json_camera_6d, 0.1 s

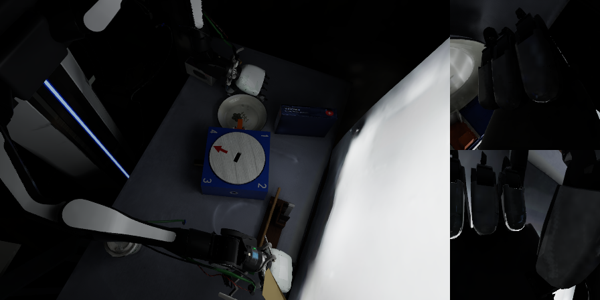R 92 314 817, -5 -8 100, -91 -42 -8, 45, tips 43 108 72, 47 37 79, 26 77 10, 41 75 -2, 54 74 -18. L 81 -207 1104, -6 63 78, 97 23 -11, 88, tips 34 -126 78, 35 -11 82, 23 -72 14, 36 -75 1, 53 -72 -12. Camera 948, 0 -41 -91
{"right": {"position": [0.092, 0.314, 0.817], "rotation": [-0.422, 0.905, 0.052, -0.905, -0.417, -0.079], "gripper": 0.045, "thumb": [0.043, 0.108, 0.072], "index": [0.047, 0.037, 0.079], "middle": [0.026, 0.077, 0.010], "ring": [0.041, 0.075, -0.002], "little": [0.054, 0.074, -0.018]}, "left": {"position": [0.081, -0.207, 1.104], "rotation": [0.242, -0.745, 0.621, 0.968, 0.226, -0.106], "gripper": 0.088, "thumb": [0.034, -0.126, 0.078], "index": [0.035, -0.011, 0.082], "middle": [0.023, -0.072, 0.014], "ring": [0.036, -0.075, 0.001], "little": [0.053, -0.072, -0.012]}}

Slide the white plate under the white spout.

{"right": {"position": [0.092, 0.314, 0.817], "rotation": [-0.420, 0.906, 0.051, -0.906, -0.416, -0.078], "gripper": 0.042, "thumb": [0.043, 0.108, 0.072], "index": [0.047, 0.037, 0.079], "middle": [0.026, 0.077, 0.010], "ring": [0.041, 0.075, -0.002], "little": [0.054, 0.074, -0.018]}, "left": {"position": [0.082, -0.209, 1.102], "rotation": [0.246, -0.742, 0.623, 0.967, 0.231, -0.107], "gripper": 0.094, "thumb": [0.034, -0.126, 0.078], "index": [0.035, -0.012, 0.082], "middle": [0.023, -0.072, 0.014], "ring": [0.036, -0.075, 0.001], "little": [0.053, -0.072, -0.012]}}
